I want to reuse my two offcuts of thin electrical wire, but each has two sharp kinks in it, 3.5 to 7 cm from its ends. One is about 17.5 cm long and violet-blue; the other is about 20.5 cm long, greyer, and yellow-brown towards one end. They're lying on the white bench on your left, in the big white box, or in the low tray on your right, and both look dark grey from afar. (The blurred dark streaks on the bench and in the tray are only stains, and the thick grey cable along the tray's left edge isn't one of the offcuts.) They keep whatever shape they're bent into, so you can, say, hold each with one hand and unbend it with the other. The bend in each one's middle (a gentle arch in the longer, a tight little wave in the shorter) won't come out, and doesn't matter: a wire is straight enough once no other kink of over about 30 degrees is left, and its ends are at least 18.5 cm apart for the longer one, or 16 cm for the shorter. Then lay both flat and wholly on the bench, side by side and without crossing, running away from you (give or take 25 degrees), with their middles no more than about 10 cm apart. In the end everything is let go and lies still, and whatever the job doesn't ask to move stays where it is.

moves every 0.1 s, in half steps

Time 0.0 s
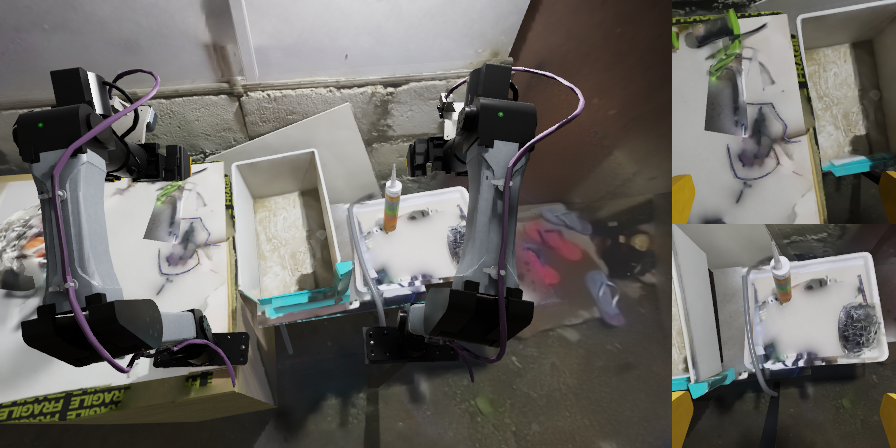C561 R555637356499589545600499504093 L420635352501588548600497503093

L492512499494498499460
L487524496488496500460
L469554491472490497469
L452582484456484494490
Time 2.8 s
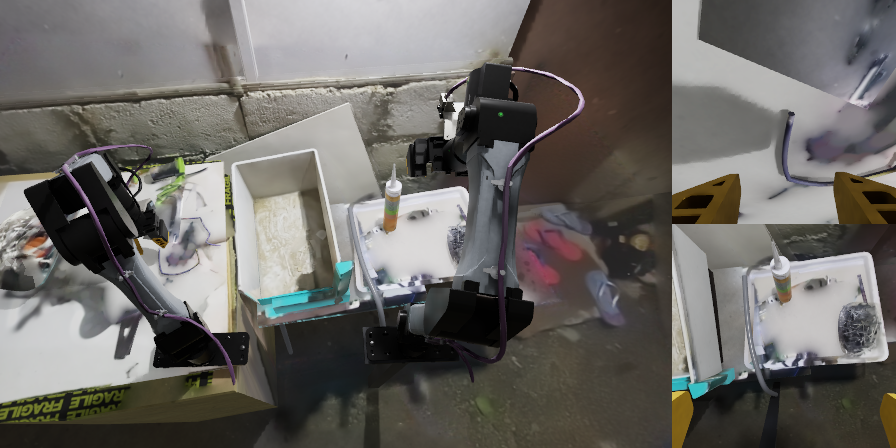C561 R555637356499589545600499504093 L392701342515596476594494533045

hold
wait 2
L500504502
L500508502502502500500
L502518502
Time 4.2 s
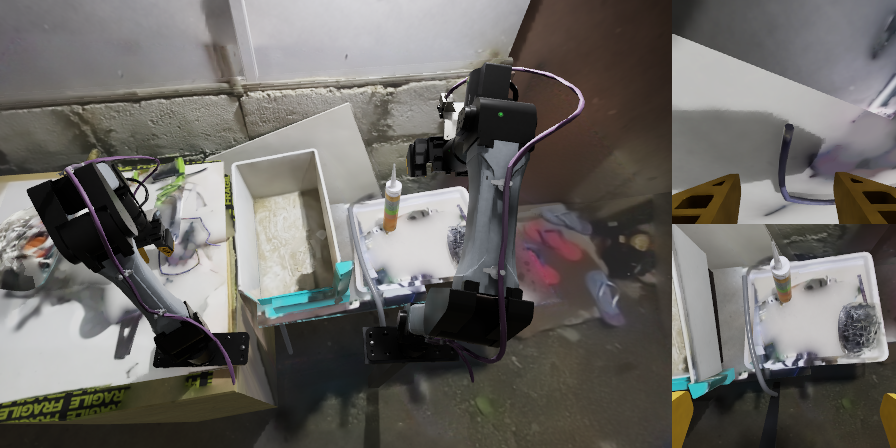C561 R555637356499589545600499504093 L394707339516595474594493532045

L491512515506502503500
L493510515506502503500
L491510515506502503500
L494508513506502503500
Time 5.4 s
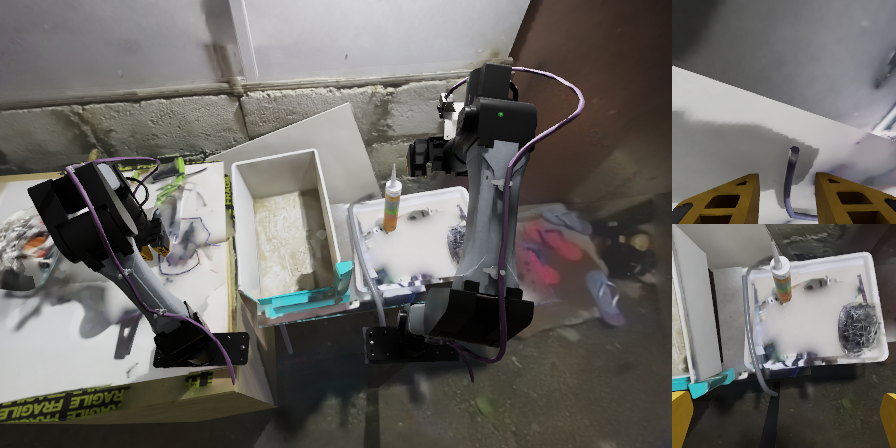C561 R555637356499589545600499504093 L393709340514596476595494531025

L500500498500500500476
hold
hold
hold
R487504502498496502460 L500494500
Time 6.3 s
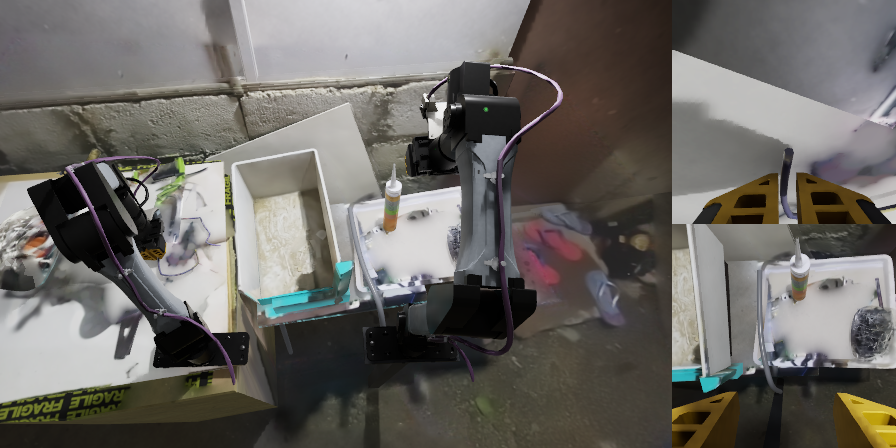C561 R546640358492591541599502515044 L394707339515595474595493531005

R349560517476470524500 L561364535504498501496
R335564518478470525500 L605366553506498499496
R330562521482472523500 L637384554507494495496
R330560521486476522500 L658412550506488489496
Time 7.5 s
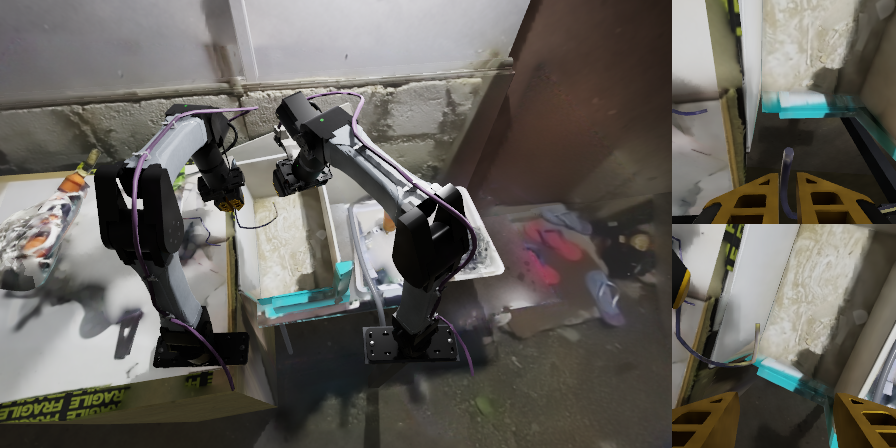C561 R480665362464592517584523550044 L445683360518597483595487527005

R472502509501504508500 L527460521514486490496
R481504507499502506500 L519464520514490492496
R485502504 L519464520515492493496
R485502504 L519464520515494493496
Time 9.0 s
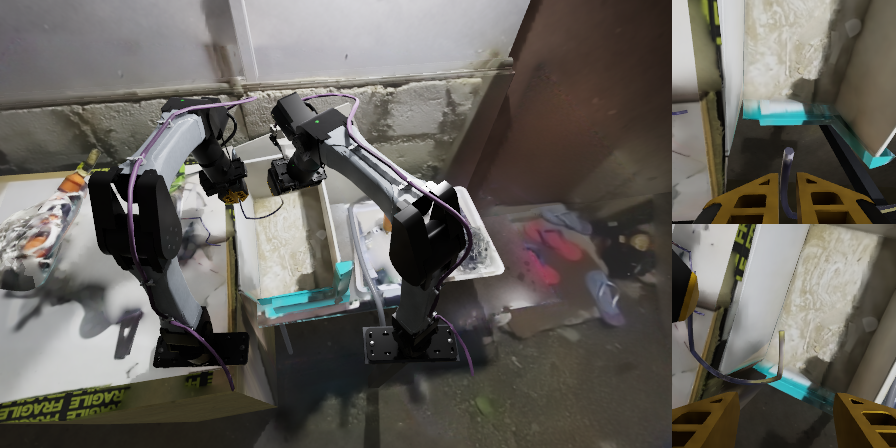C561 R477666363462591517583526549044 L448677363522597491593481532005

L498504498
L498504498
L498504498
L498504498
R496512499498506500500 L498504498
R488524500496512499500 L498504498
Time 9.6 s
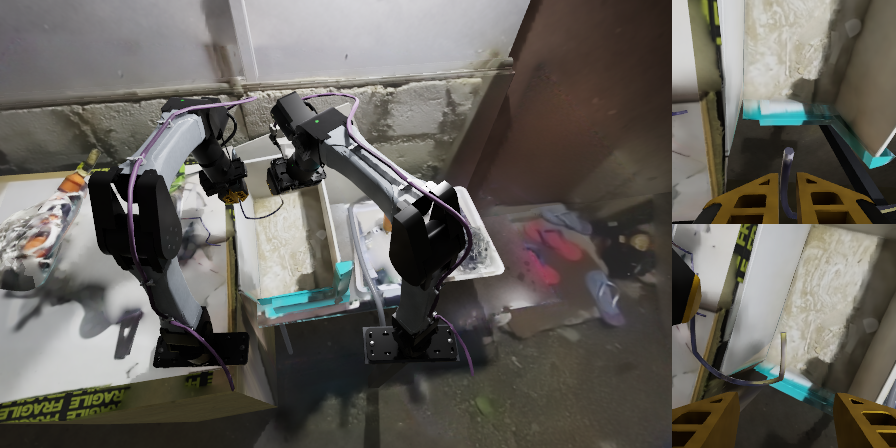C561 R476665363461591517584527548044 L448677363522597491593481532005

R479546504494516499500 L498504498
R474568508494516497500 L498504498
R482576511495514495500 L498504498
R490574510497510495500 L498504498
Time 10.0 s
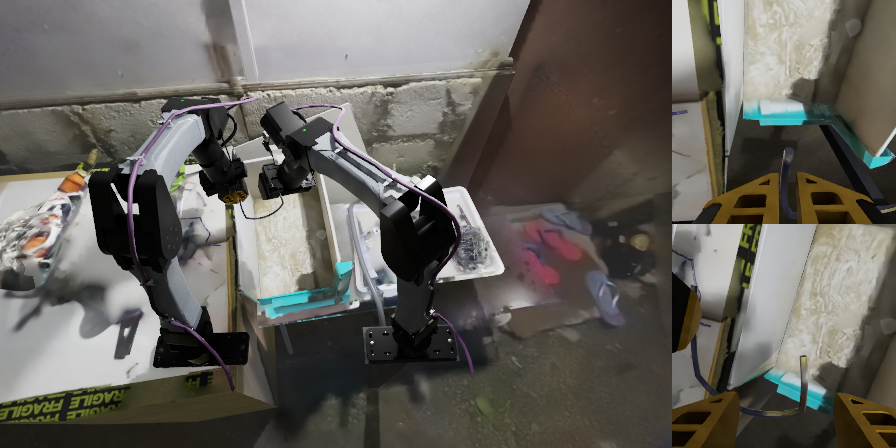C561 R471672363461591516585529543044 L448678363522597491593481532005

R498554512501508496500
R502538511503506496500
R505526507503506494500
R510524504501504494500
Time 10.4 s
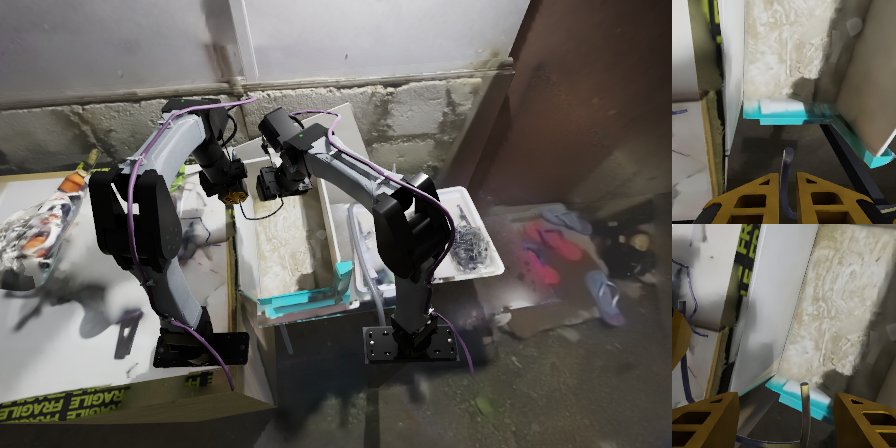C561 R469675365460590517585530542044 L448678363522597491593482532005

R514524500499504492500
R516524501499504492500
R516524501499504492500
R516524501499504492500
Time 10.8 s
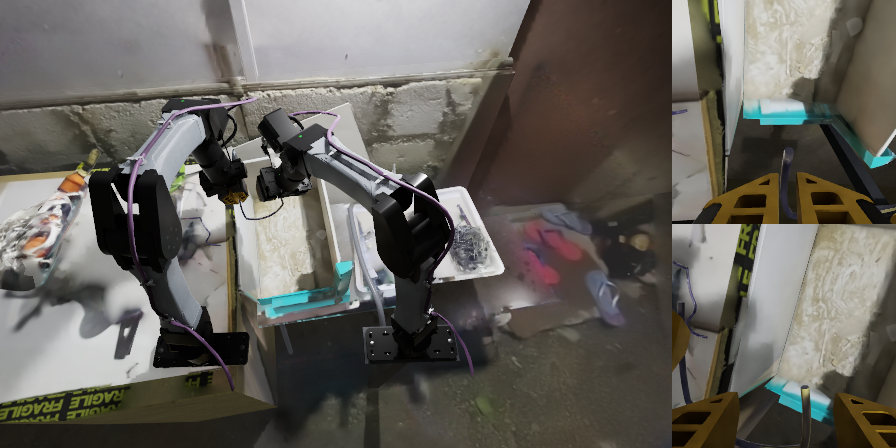C561 R469676365460590517586530542044 L448678363522597491593482532005

R514522498499504492500
R512514500499504494500
R506506501
hold
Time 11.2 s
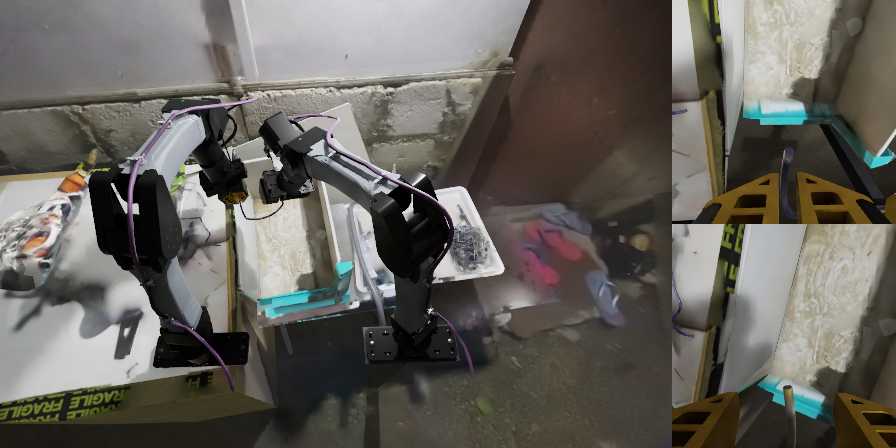C561 R470678365463591518587527541044 L448678363522597491593482532005

hold
hold
hold
R500500498500498500460
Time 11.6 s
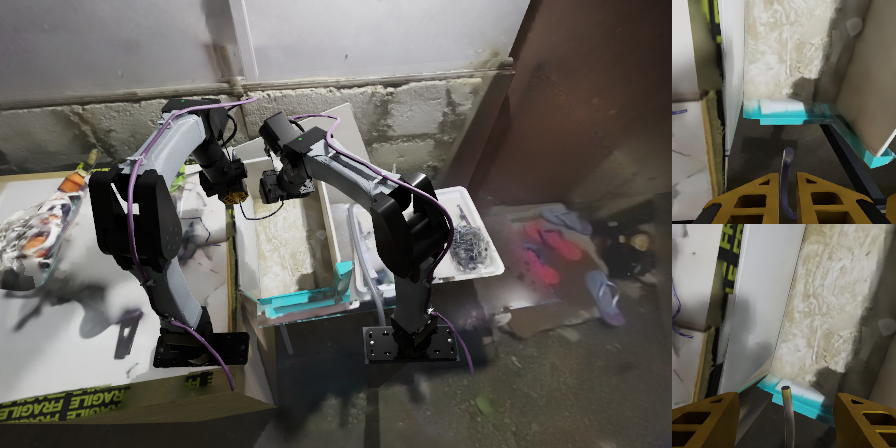C561 R470678365463591518587527540034 L448678363522597491593482532005

R500500500500498500460
R500500500500498500477
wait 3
R500502500500504502496 L498500502498496500496
R499502504499508504496 L495500503498490500496
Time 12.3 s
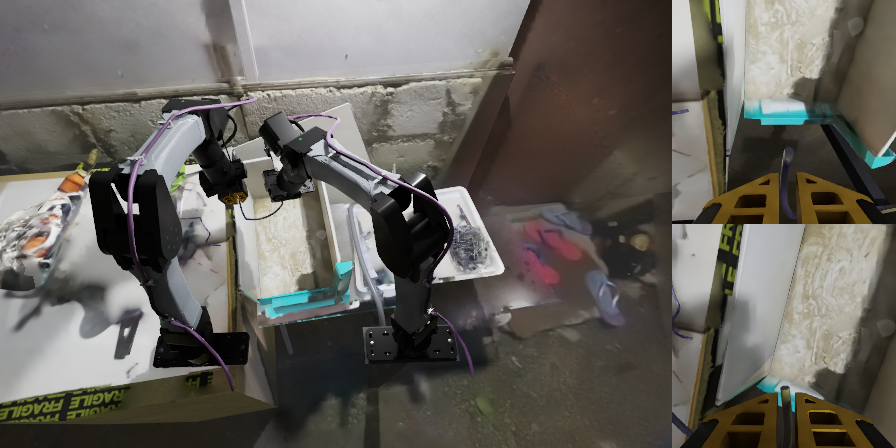C561 R470678365463591519587527540004 L448678363522597491593482532005

R498506514499520506496 L485502507494476499496
R496508522496530510496 L480504513492462499496
R493510531494546513496 L471504517490444498496
R491512539493558515496 L466506521488432498496
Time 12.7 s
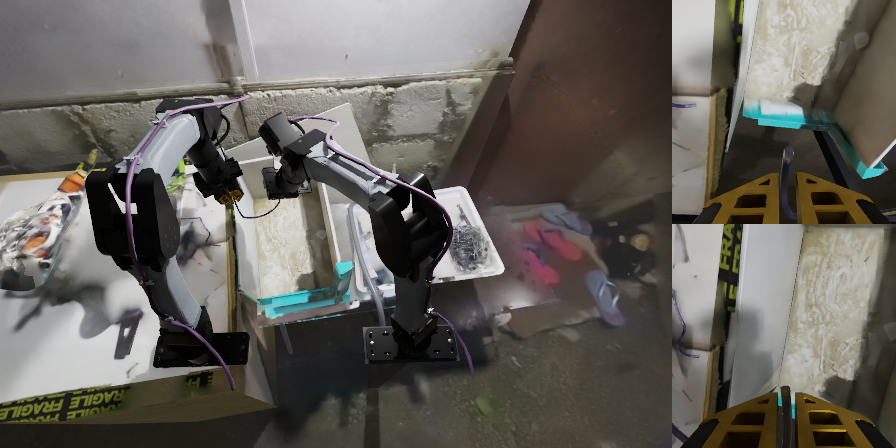C561 R469679368462590523590531530004 L444678363522597491587484547005

R491516543491566517496 L464508522490426498496
R492518545489570518496 L463508524490422498496
R496518546489572516496 L467506525492420499496
R496520544487572516496 L469508525494418499496
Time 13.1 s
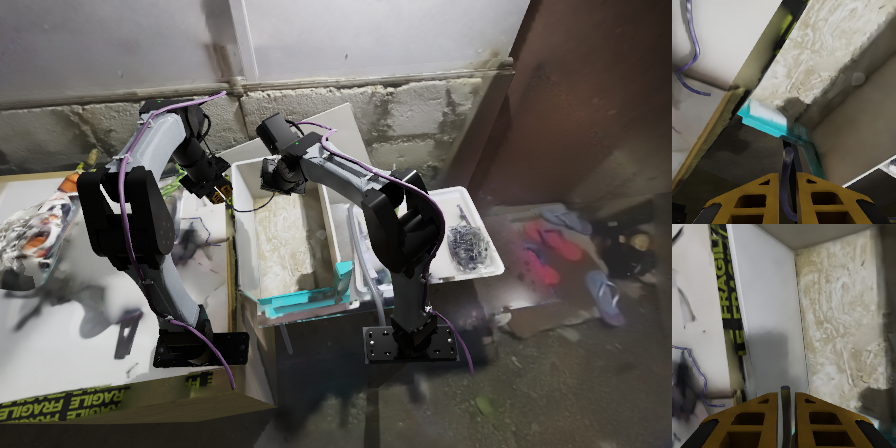C561 R466681374461587531592540501004 L437679365523597494565490575005

R496522544485574514496 L474508524496418501496
R496518546485574514496 L476504524500416502496
R496514546488574512496 L475498526503416505496
R494508544488572512496 L473492526505416505496
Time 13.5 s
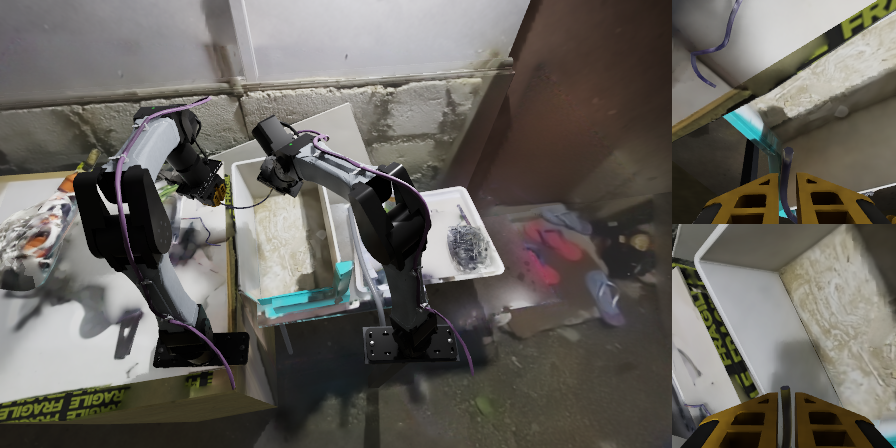C561 R465687380468588536584544467004 L434682365523597496532497595005

R491500539490566512496 L475484526509424508496
R488496532492558513496 L477478527511432508496
R493494519492544509496 L482480519511446506496
R495494507493534505496 L487484516509458506496
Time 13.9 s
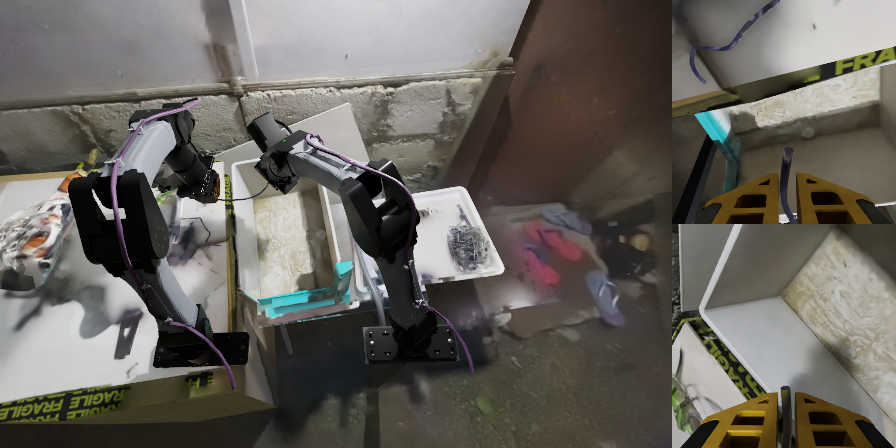C561 R464688386473588540570547445004 L431682367519598503504496600005

R496492501494522501496 L490484512508472503496
R496490497496514499496 L492484511508482501496
R495488495498506500496 L494484511508488501496
R495488495 L494484511508490501496
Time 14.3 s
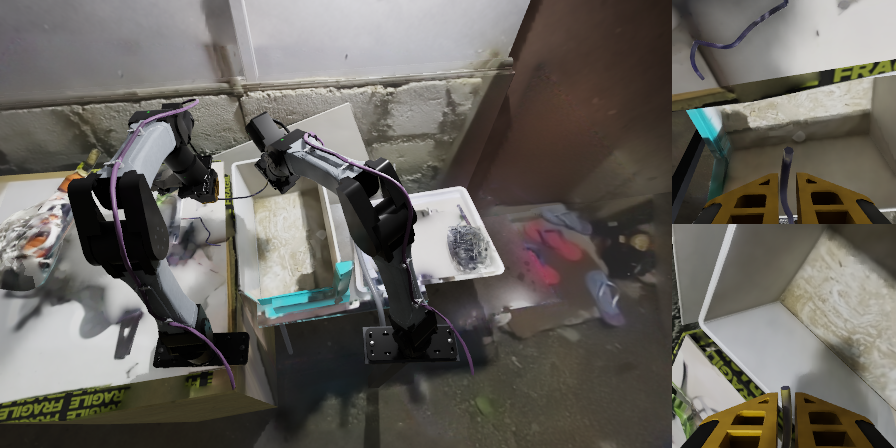C561 R464689386475588540566546440004 L431682368518598504497496600005

R495488495 L494484509508492501496
R495488495 L494484509508494501496
R495490493 L497488508508496501496
R497494493 L499492506
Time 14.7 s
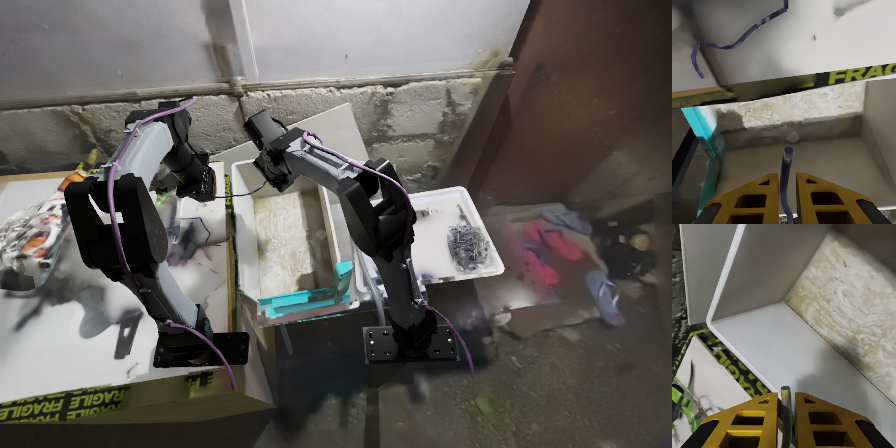C561 R463687387475587542565547440004 L430680368517598507493494600005

R501500492 L501498504
R501502492 L501502504
R501504492 L501502504
R501504494 L501502506
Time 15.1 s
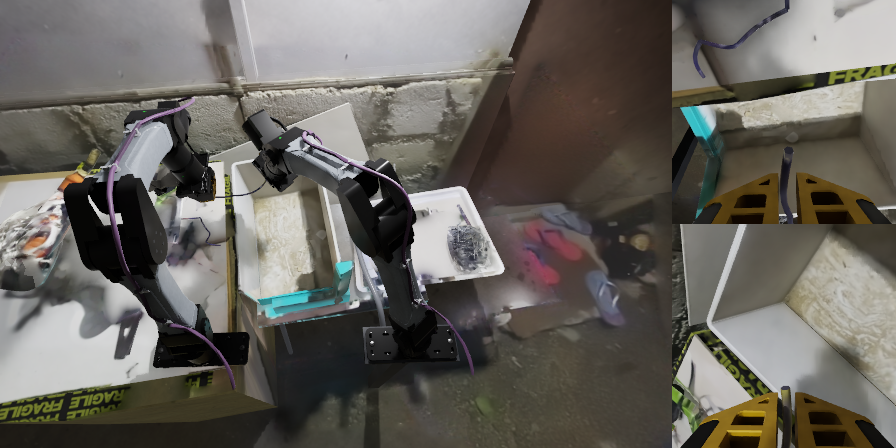C561 R463686386475587542565547440004 L430680368517598507493494600005

R501502494 L501500506
R499502496 L501500506
R499502496 L501500506
R499502496 L499500506
R499500496 L499500504
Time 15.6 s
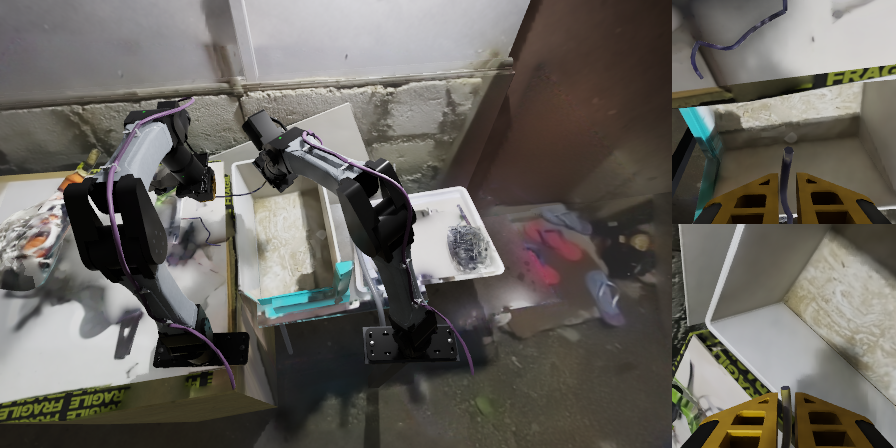C561 R463687386476588541565547440004 L430680368517598507493494600005

hold
hold
hold
hold
hold
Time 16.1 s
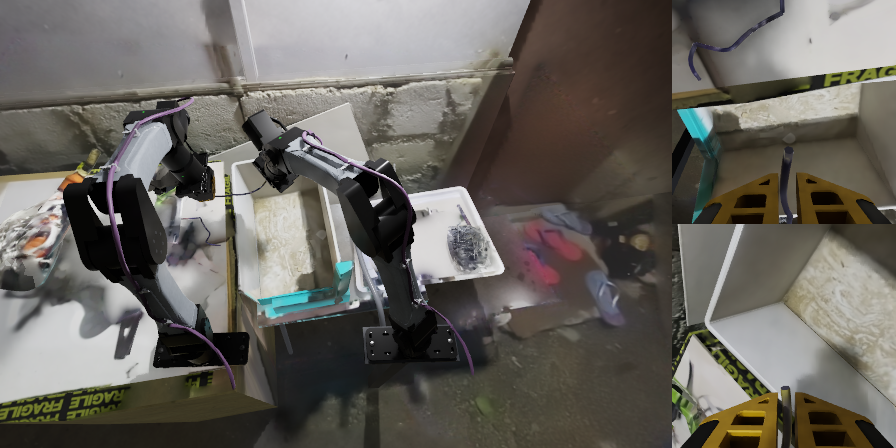C561 R463687386476588541565546440004 L430680368516598508492493599005

R500500498500500500523
R500500500500500500522
R500498502500500500516 L503500496
R504494515 L503502484492502499496
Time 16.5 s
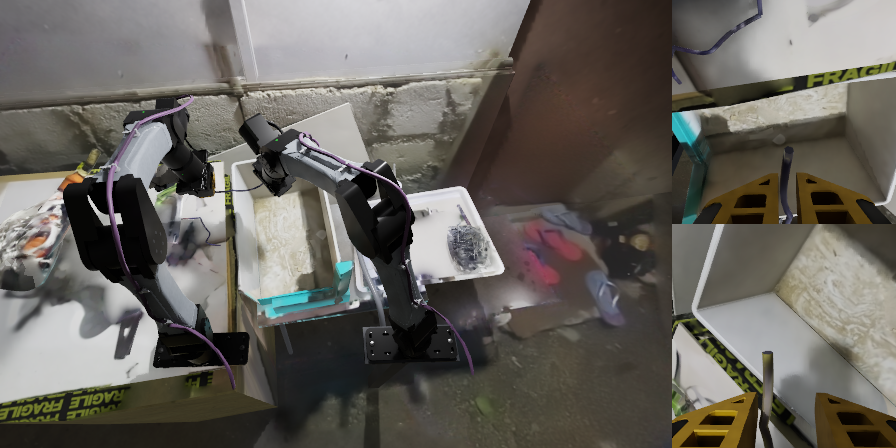C561 R462688383476589538567543440025 L429680371516598513492488599005

R506494521506506503500 L503502480490502498496
R505494519506504503500 L503502480490502498496
R504482511506504503500 L503502482490502498496
R507470505506504503500 L503502484492500499496
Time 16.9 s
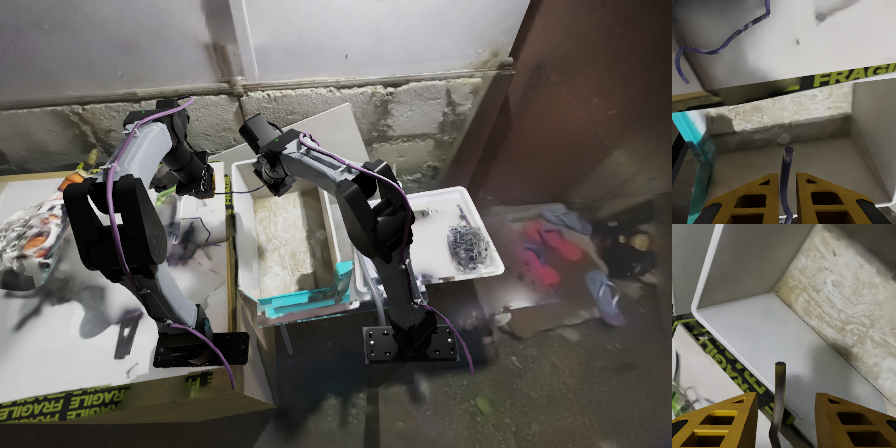C561 R462688383476590538567543440025 L429680370516598511493490599005

R520440491506504503500 L490502486492496499496
R534410479506502503500 L478504488492490497496
R562414496506502503500 L446508483490476496496
R582430520506502503500 L419512476489462496496
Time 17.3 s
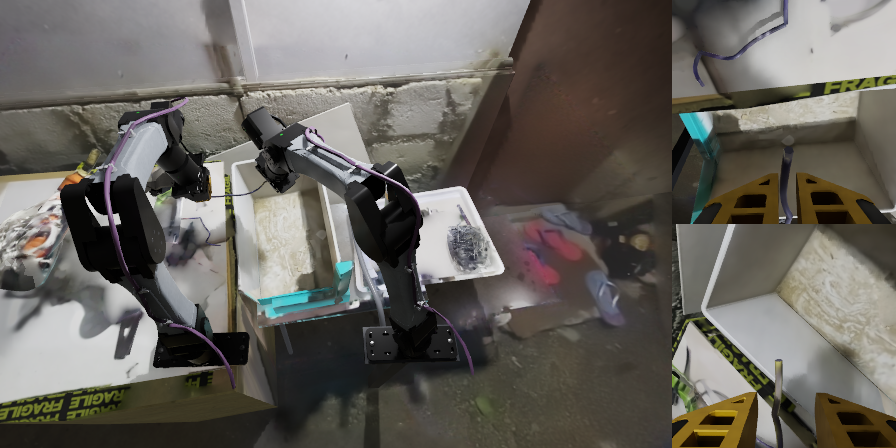C561 R466680383475589539565545439025 L425680368517598508488494599005

R580466530 L384518464485446495496
R565502521 L366524455481436493496
R533510500499494496500 L357530445481430493496
R508500491500492498500 L356536441483428491496
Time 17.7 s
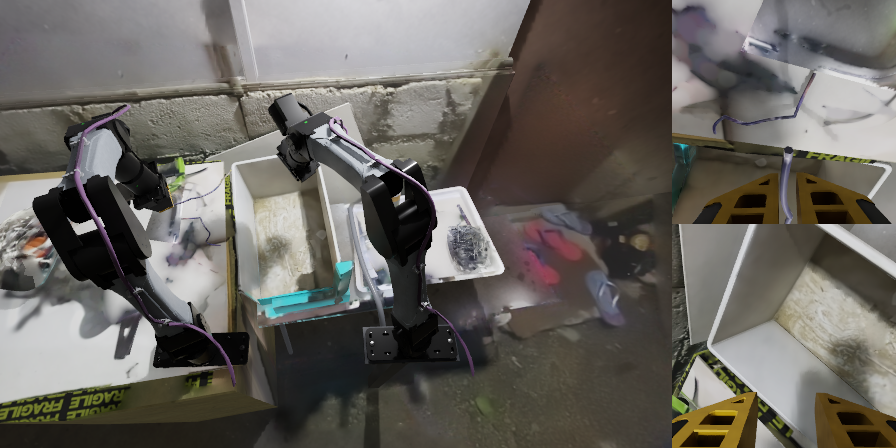C561 R477679388478589541563545436025 L405681362515598509461498592005

R498492489502492500500 L360540443487428492496
R497490491502492500500 L360540443491428492496
R497490491502494500500 L357542445497428495496
R497490491502494500500 L352542450502430498496
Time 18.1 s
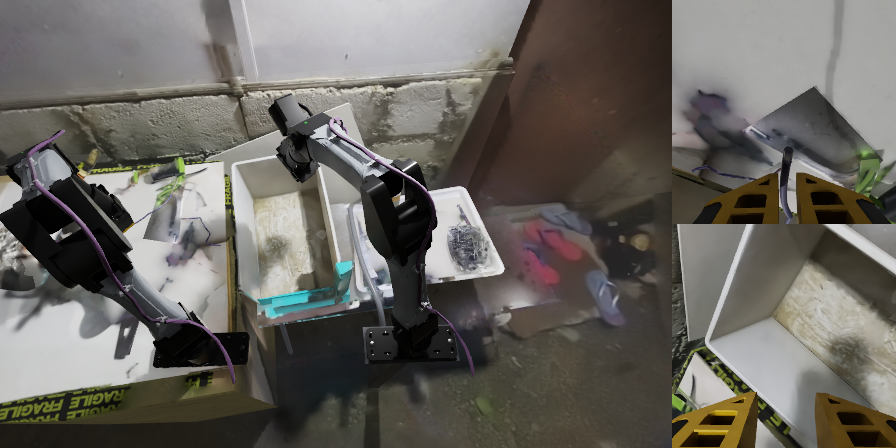C561 R477680388477589540564544437025 L380686348515598510427505568005

R499490492 L347546457510432504496
R499490492 L344550461513436508496
R499488494 L359564468515444509496
R496488497 L374576476514452511496
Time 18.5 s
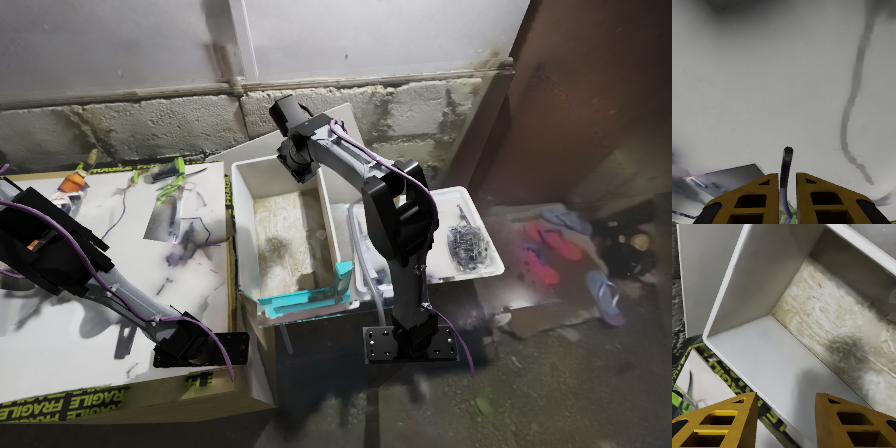C561 R477679387477589540565544439025 L359693338509598517409501542005

R498492500 L412578493511468508496
L444578505509480506496
L472568509506488503496
L486562510504492501496
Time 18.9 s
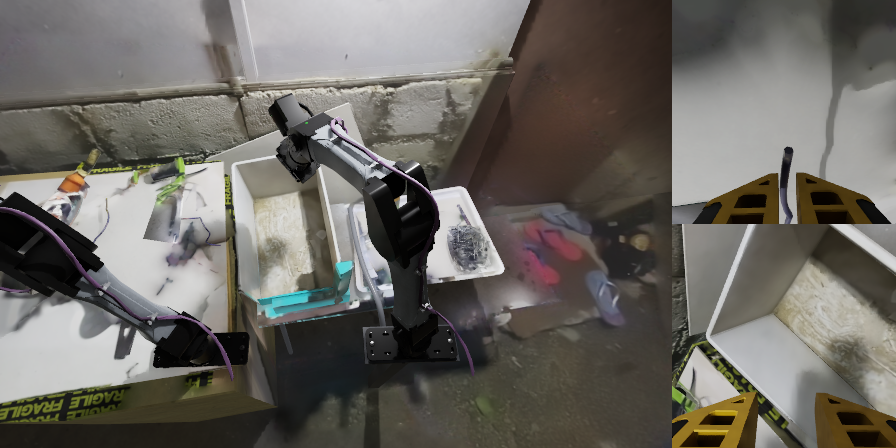C561 R477678387476589540565545439025 L351700337504598521406496534005

L490550508502494498496
L493544507500494498496
L495538503500494498496
L498534502501494496496
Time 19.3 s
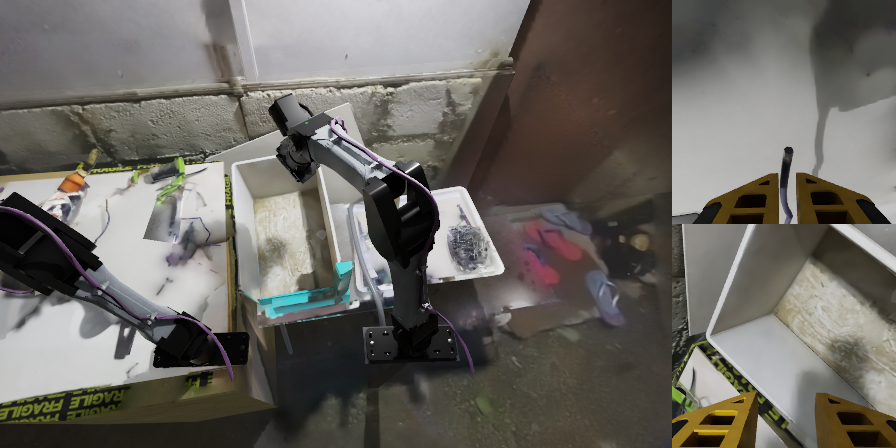C561 R477678387476589540565545439025 L350702337503597522406495534005

L498534502499494496522
L498530502499494496522
L498530502499494496517
L500526502499494496500
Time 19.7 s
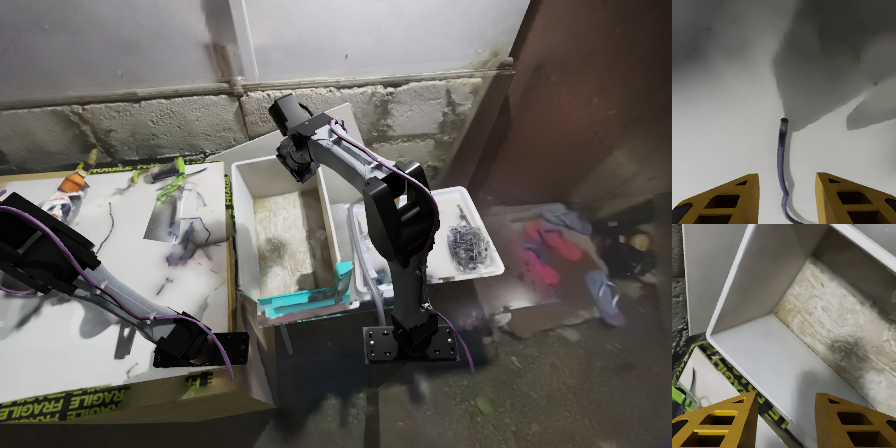C561 R477678387476589540565545439025 L350705337503598522406496533025

L500516500
L500508500
L498488500
L498474498
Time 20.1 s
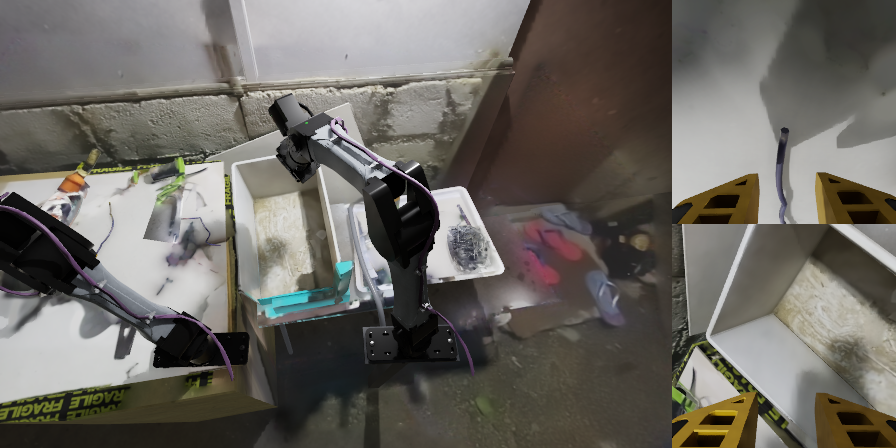C561 R477678387476589540565545439025 L350706337504597522405497531025

L508440503500504500500
L517406509498510500500
L553384534496534499519
L589370558492558501519
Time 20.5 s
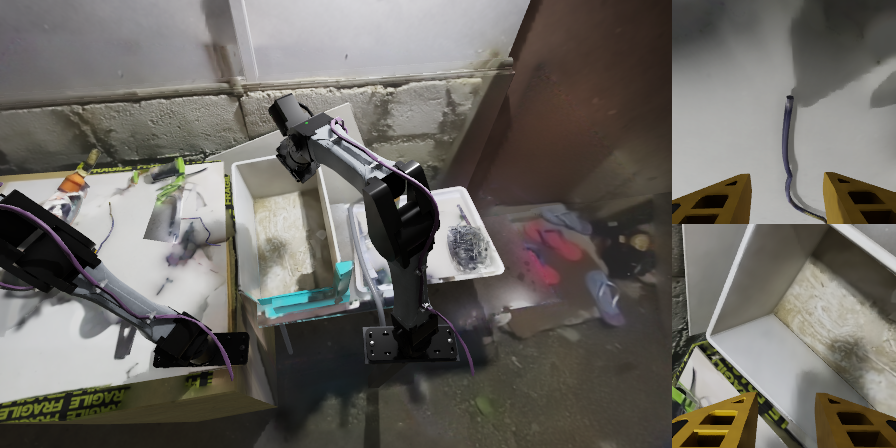C561 R477678387476589540565545439025 L353699340507598520407499537038

L631382573490582498510
L652402573488596498500
L656424561488602500500
L653436553489606502500
